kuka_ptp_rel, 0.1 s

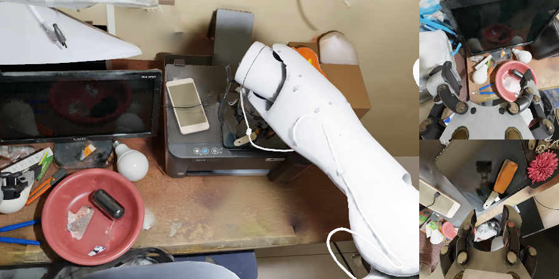R joints 41 -71 -51 -63 65 57 55, 558 -249 267, 13 -13 -98, -57 -82 4, 51. L joints 69 -54 -86 -135 56 21 -80, 461 244 305, 82 -12 -56, -15 -99 -1, 121. Camera 144 5 1037, 44 -18 -88, -8 -98 16

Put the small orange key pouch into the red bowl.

R: PTP_REL {A1 0.16, A2 -0.89, A3 -1.87, A4 0.77, A5 2.26, A6 0.03, A7 -0.90}
R: GRIP(51.3)
